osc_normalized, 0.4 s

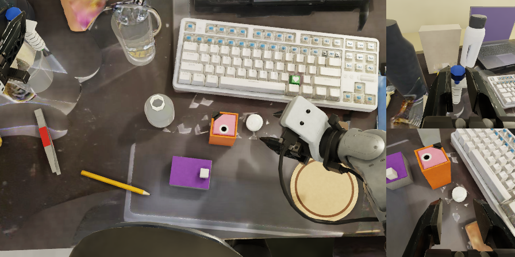R 275 -108 55, 27 70 -66, 93 -37 -1, 41. L 326 263 242, 97 -12 -21, -12 -99 4, 19. Camera 100 0 729, 23 3 -97, 14 -99 0

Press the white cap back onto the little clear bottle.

[0.000, -0.003, 0.003, 0.006, 0.001, -0.004, -0.05, 0.004, 0.147, -0.021, 0.024, -0.005, 0.082, 1.00]
